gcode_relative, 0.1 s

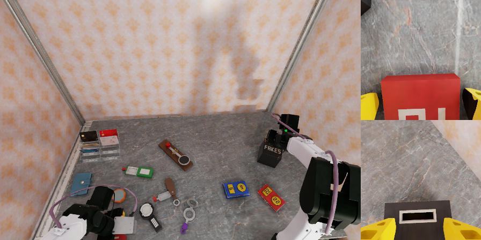R 441 -471 124, 57 -34 -75, -51 -86 0, 45. L 129 236 17, 1 -26 -97, -100 -3 -1, 78. Camera -49 8 800, 69 -3 -72, -6 -100 -1

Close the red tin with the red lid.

T1 G91 G1 X0.0 Y0.0 Z0.0 A0.0 B0.0 C0.0 S44.3
T2 G91 G1 X0.0 Y0.0 Z0.0 A0.0 B0.0 C0.0 S78.2
